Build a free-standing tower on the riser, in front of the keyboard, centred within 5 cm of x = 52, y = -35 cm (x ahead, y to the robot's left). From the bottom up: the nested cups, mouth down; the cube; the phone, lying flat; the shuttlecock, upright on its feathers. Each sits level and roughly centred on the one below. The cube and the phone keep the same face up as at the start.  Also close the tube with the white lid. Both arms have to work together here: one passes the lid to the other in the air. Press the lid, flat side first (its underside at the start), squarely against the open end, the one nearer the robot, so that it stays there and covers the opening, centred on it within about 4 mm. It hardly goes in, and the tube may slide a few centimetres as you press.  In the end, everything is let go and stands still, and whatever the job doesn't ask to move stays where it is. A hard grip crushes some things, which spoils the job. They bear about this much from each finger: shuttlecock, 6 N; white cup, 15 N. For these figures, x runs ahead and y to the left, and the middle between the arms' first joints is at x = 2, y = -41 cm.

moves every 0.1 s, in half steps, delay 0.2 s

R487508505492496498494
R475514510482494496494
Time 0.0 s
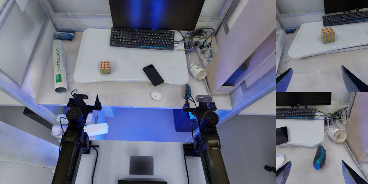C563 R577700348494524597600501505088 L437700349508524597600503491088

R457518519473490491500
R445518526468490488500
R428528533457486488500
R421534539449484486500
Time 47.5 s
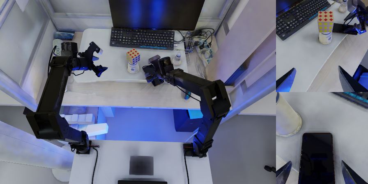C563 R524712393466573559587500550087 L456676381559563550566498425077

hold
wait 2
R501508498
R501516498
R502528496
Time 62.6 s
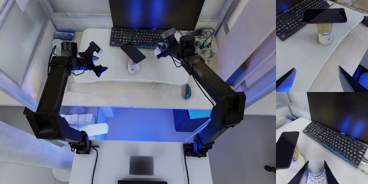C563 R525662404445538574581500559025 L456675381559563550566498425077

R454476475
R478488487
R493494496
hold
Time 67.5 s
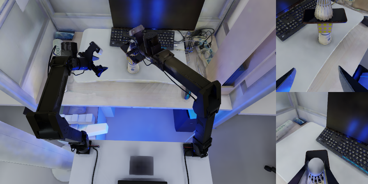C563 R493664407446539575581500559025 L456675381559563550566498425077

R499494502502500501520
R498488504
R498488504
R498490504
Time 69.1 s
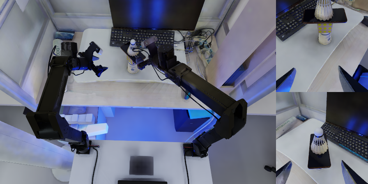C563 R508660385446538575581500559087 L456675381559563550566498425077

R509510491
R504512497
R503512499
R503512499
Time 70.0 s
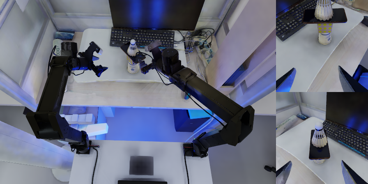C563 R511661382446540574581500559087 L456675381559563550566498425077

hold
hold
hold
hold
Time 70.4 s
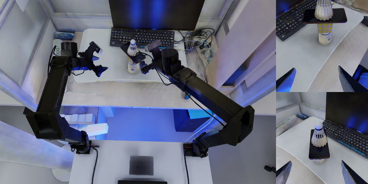C563 R511661382446540574581499559087 L456675381559563550566498425077

hold
hold
hold
hold
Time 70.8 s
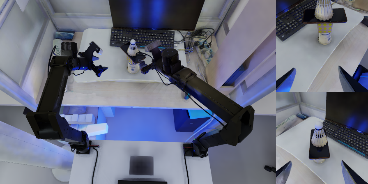C563 R511662382446540574581499559087 L456675381559563550566498425077

hold
hold
hold
hold
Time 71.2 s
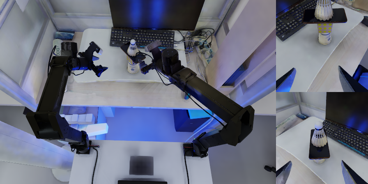C563 R511662382446540574581499559087 L456675381559563550566498425077

done
